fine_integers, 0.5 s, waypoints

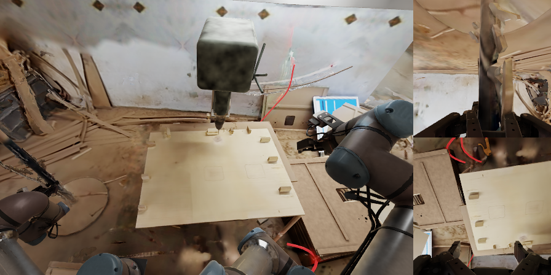R 374 -361 400, 45 2 -89, 0 100 3, 88. L 454 928 -139, 97 3 -26, -3 100 0, 34. Camera -62 -2 905, 68 2 -73, 6 -100 3
37365,-36102,40013,130,26713,335,8760,45412,92834,-13886,-272,18336,225,3391

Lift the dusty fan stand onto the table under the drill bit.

37365,-36103,40013,131,26713,335,8760,45071,91436,-13687,-271,18334,229,0
